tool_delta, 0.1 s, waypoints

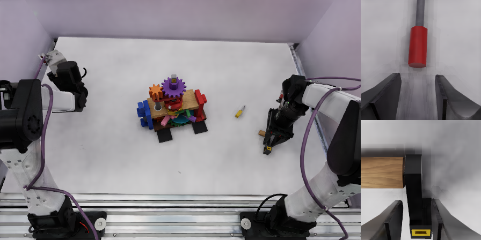R 344 682 269, -3 100 -6, 94 0 -35, 23. L -434 669 509, -65 33 68, 72 0 69, 29. Camera 704, 3 89 46, 100 -3 0

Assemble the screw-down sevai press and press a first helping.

R500500502500501501501 L501500500499499500499
